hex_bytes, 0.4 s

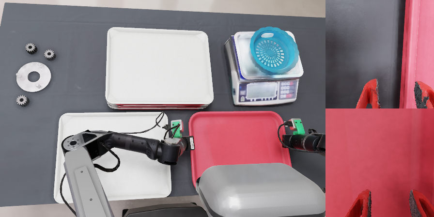R 635 935 149, -2 97 26, 100 1 4, 24. L 204 937 137, 40 87 29, 90 -43 4, 24. Camera 1010, 12 95 28, 99 -13 0

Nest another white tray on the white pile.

8C97117D88357DA802BD990277579182C80080CBE4
